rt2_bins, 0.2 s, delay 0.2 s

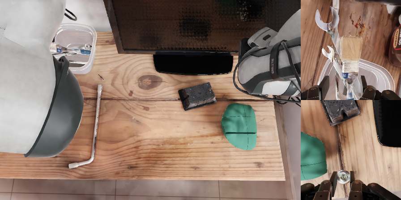R 460 -386 115, -1 -1 -100, 99 -13 0, 24. L 607 262 181, -25 23 -94, 96 21 -20, 54. Camera 153 -60 884, 31 1 -95, 1 -100 0

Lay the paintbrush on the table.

0 128 128 128 128 128 128 255 127 128 112 128 127 127 101
